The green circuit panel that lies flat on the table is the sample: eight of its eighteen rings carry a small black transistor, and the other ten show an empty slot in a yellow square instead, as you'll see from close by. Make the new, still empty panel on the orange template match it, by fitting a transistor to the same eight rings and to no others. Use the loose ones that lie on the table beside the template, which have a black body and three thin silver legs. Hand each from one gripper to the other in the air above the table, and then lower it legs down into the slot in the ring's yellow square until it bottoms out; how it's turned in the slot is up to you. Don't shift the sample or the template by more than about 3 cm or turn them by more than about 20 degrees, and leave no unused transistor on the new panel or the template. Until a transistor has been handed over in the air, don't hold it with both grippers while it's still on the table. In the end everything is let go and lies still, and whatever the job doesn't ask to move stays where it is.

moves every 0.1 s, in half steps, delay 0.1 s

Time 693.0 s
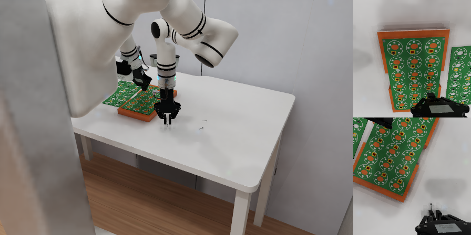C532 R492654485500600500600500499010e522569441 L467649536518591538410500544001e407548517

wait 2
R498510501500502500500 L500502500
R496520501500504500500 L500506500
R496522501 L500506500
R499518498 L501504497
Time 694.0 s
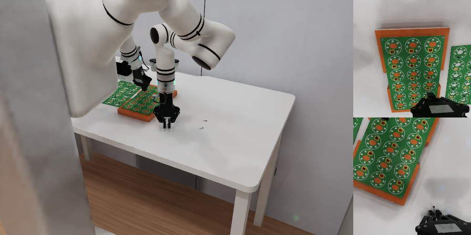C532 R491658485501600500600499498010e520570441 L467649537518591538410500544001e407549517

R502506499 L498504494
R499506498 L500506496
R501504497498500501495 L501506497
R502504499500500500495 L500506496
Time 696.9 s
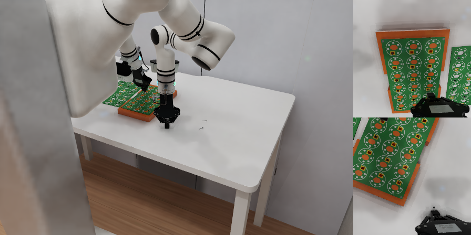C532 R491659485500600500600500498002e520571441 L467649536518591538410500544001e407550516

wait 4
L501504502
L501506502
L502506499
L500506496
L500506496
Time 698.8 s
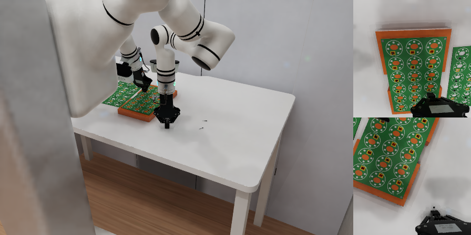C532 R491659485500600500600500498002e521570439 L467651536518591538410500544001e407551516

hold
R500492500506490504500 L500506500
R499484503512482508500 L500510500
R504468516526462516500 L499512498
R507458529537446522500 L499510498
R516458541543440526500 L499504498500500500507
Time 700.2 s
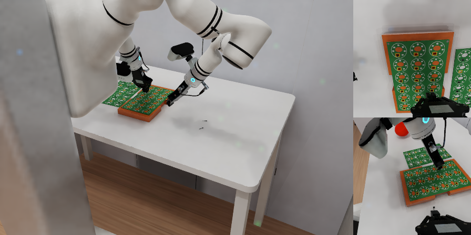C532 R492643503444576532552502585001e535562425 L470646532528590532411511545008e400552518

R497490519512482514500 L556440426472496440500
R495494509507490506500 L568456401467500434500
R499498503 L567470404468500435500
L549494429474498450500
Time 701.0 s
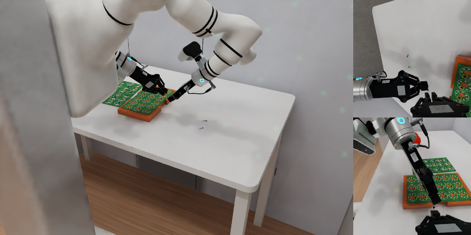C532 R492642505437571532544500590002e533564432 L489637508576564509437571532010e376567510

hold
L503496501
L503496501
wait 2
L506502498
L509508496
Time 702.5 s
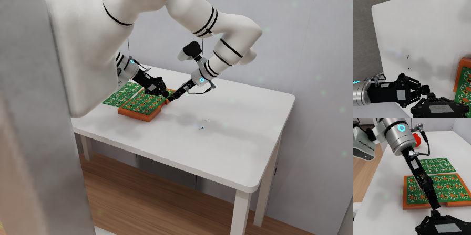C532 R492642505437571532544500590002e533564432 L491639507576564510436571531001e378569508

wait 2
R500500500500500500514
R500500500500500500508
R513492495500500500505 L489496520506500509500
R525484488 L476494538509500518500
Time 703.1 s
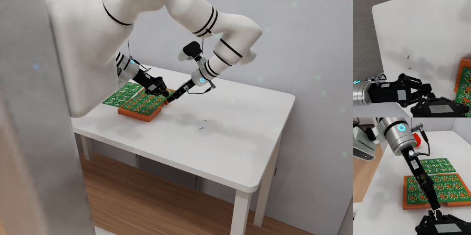C532 R492641505437571531544500590010e533563431 L491639508575566510435569531001e380565511

R546470479500502500540 L464500581519500536500
R556462473500502500540 L453506614524500549500
R562458471500500500540 L457506638530500553500
R562458471499500498521 L458510638530500553500
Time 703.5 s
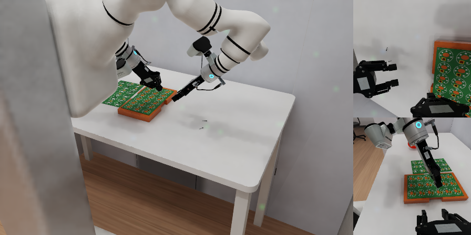C532 R502634500436570532544499590052e537559428 L482641527552583520418542539001e392553519

R547468479497502499509 L465514626527500552500
R533478485 L470520613525500550500e609468471
R516490491 L485524564517500536500
R508496499 L494526524512500523500
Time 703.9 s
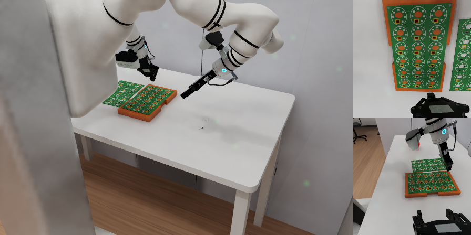C532 R509630497437571531544500590060e540556426 L475645551522590536410505543001e409543518

L499524498504502511500
L499518496
L499510496
L496506500
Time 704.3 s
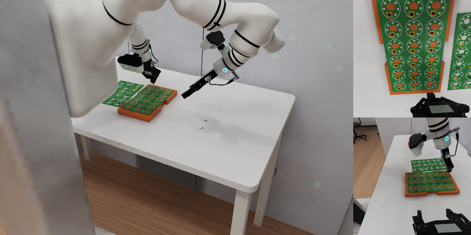C532 R509630497437571531544500590060e540556426 L475648551518591538410500544001e415545514

L497502499
L497502499
L497502499
L497502499
L496502500
L496502501
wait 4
L497506499
L499508498
L501506497
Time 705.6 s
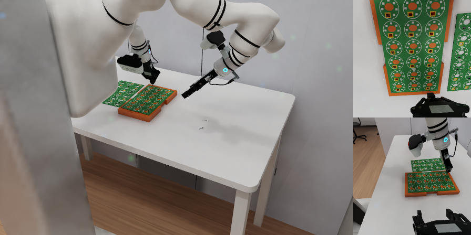C532 R509630497437571531545500590060e540556426 L474649551518591538410500543001e415546514

hold
hold
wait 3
L500504500
L500506500
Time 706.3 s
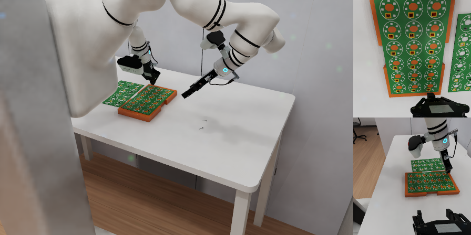C532 R509630497437571531545500590060e540556426 L475650551518591538410500544001e415546513

L500506500
L500504500
Le493510499
Le494510500
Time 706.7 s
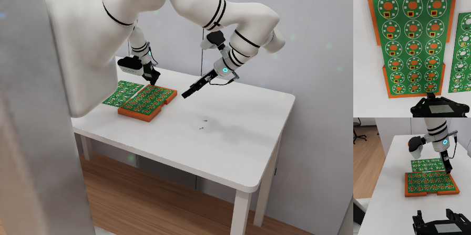C532 R509630497437571531545500590060e540556426 L475650551518591538410500544001e415547513

L496502500
hold
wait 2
L500506500
L500510500
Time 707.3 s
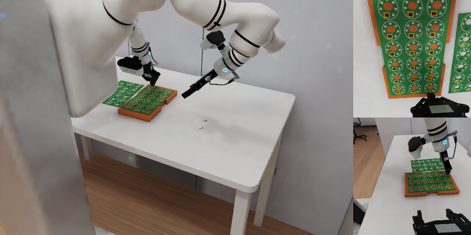C532 R509630497437571531545500590060e540556426 L474651551518591538410499544001e415548513

L501512497
L501510497
L501504497500500500507
L501500497500500500507
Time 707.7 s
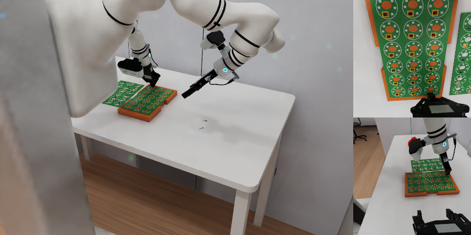C532 R509630497437571531545500590060e540556426 L474653551518591538410499544001e415549512

L500490500500500500506
L500484500
L500474504
L501468504
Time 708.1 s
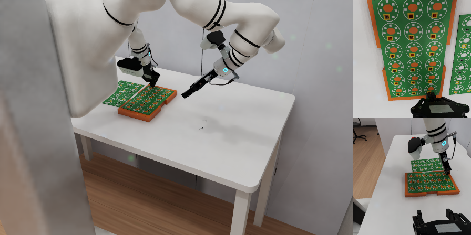C532 R509630497437571531545500590060e540556426 L474650550518591538410499544004e414546514

L499454498502500499540
L495442493502500499540
L493442488502500499540
L490444485502500499528
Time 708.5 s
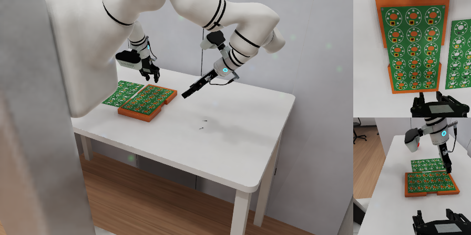C532 R509630497437571531545500590060e540556426 L473641547518591538410500544046e412542517

L491460484500500500516
L494474490502500499507
L496488495
L498496501
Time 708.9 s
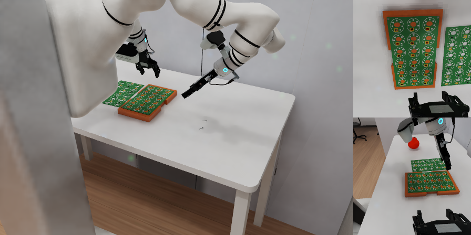C532 R509630497437571531545500590060e540556426 L472636544519591538410500544062e410538520

L498498505
hold
hold
hold
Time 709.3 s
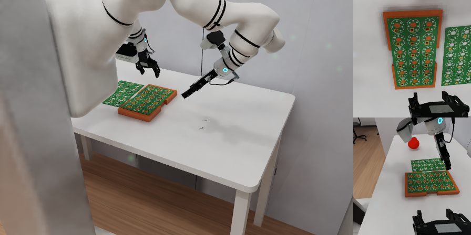C532 R509630497437571531545500590060e540556426 L472636544519591538410500544062e410538520

hold
hold
hold
hold
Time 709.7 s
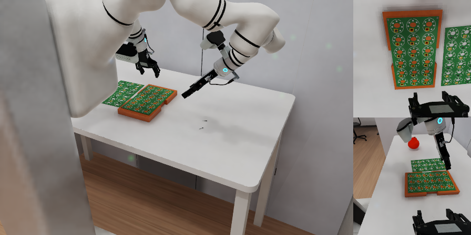C532 R509630497437571531545500590060e540556426 L472636544518591538410500544062e410538520

hold
hold
hold
hold
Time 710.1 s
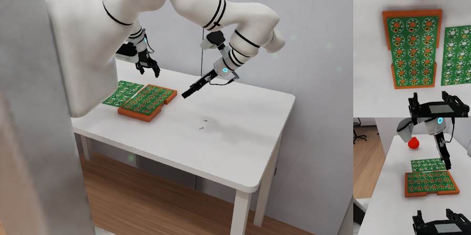C532 R509630497437571531545500590060e540556426 L472636544518591538410500544062e410538520

hold
hold
hold
hold
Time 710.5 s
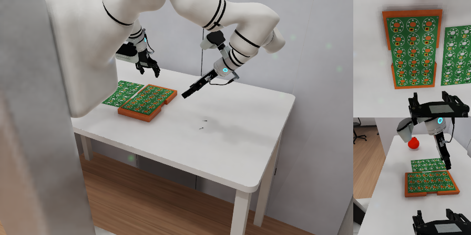C532 R509630497437571531545500590060e540556426 L472636544518591538410500544062e410538520

done
